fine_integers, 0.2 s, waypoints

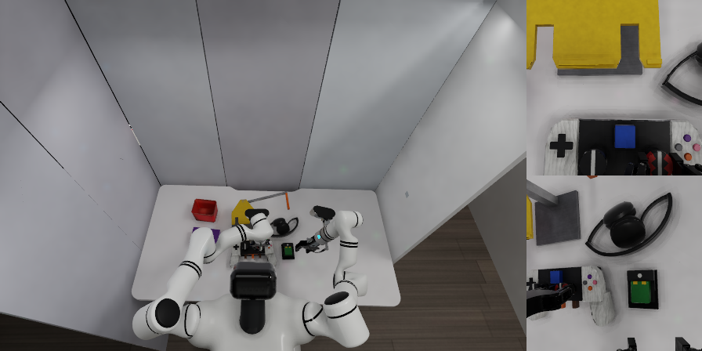R 315 -210 155, 1 38 -93, 0 -93 -38, 45. L 362 -25 82, 14 0 -99, 4 -100 0, 27. Camera -121 -16 1337, 57 -2 -82, -1 -100 1
31491,-21006,15477,-27567,91,-100,4528,36211,-2523,8200,-31318,-566,-2223,2712

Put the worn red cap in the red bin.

31488,-20994,15477,-27559,90,-115,4452,36210,-2523,8200,-31319,-540,-2243,2016
